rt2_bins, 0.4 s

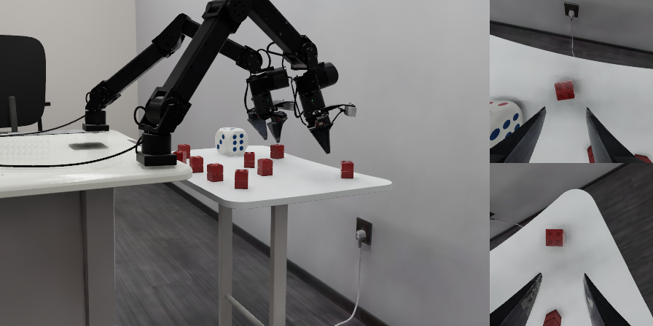R 467 -238 82, 26 -17 -95, -50 -87 2, 56. L 484 73 69, 31 6 -95, 14 -99 -2, 57. Camera -336 -1368 290, 44 88 -18, 89 -45 1

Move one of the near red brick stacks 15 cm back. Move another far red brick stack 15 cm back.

0 42 132 131 128 127 128 79 81 104 139 127 129 83 78
